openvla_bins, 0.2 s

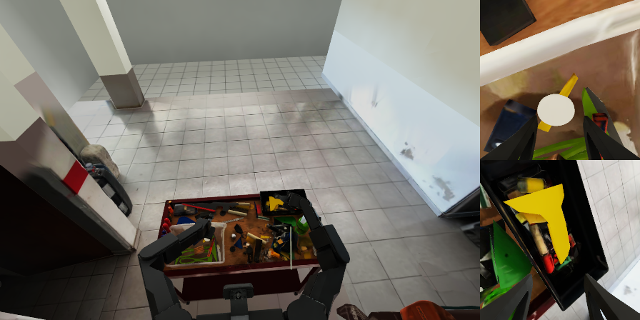R 293 256 1244, 0 21 98, 34 -92 20, 52. L -201 474 1259, 4 68 74, 96 19 -22, 46. Camera 1264, -2 -70 -72

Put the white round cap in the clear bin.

128 128 128 128 128 128 134 123 107 106 128 130 129 121
